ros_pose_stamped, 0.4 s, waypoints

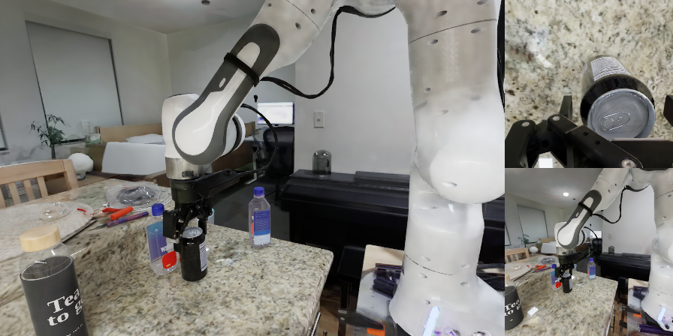R 506 85 96, -1 1 -100, 0 100 1, 87. Camera 117 538 420, 42 -87 -24, -90 -43 -2
pose: {position: {x: 0.5060, y: 0.0854, z: 0.0964}, orientation: {x: 0.001, y: -1.000, z: -0.007, w: 0.005}}
gripper: {position: 0.0874}

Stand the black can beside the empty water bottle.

pose: {position: {x: 0.5076, y: 0.0830, z: 0.0931}, orientation: {x: -0.001, y: -1.000, z: 0.001, w: 0.001}}
gripper: {position: 0.0332}
